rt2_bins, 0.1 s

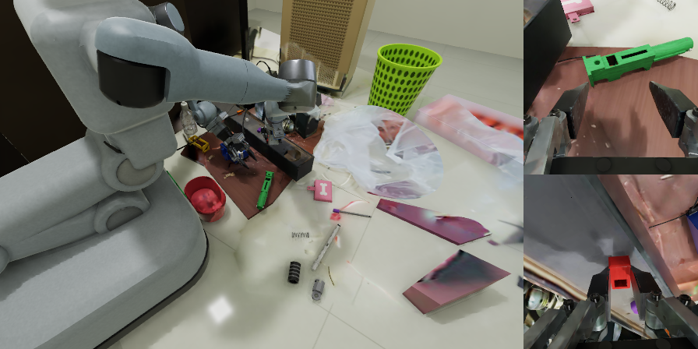R 539 68 100, 21 42 -88, -88 47 1, 20. L 369 -15 105, 24 -76 -60, -95 -31 0, 59. Camera -97 -660 893, 43 53 -74, 77 -63 0

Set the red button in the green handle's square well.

0 128 128 128 128 128 128 255 128 128 128 128 128 128 105
